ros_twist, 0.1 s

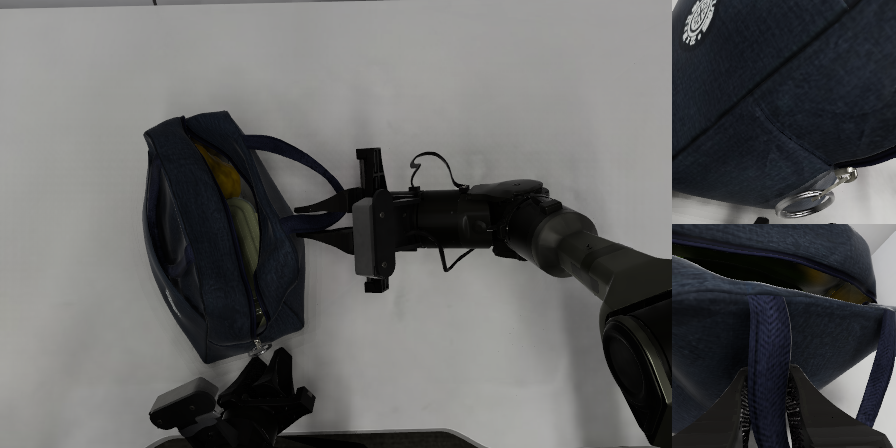R 336 2 134, 15 91 -39, 88 6 47, 15. L 208 49 48, 88 -18 -44, 12 -80 58, 24. Camera 11 -22 940, 37 0 -93, -1 -100 0

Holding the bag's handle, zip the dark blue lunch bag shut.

right_twist: {linear: {x: 0.000, y: 0.000, z: 0.000}, angular: {x: 0.00, y: 0.00, z: 0.00}}
right_gripper: {position: 0.009}
left_twist: {linear: {x: 0.000, y: 0.000, z: 0.000}, angular: {x: 0.02, y: 0.02, z: 0.02}}
left_gripper: {position: 0.018}
